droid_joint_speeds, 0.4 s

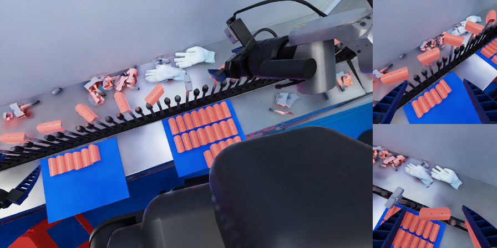R joints 11 -161 -18 -132 -71 7 -11, 421 -127 312, 56 29 -77, 46 -89 1, 101. L joints 46 58 67 -96 -55 -79 -25, 244 510 315, 71 -40 -57, -50 -87 -1, 102. Camera 124 66 843, 23 -6 -97, -23 -97 0

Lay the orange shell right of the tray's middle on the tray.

[0.75, 0.35, -0.57, -0.05, 0.76, 0.53, 0.38, 0.00, 0.00, 0.00, 0.00, 0.00, 0.00, 0.00, 0.00, 0.00]
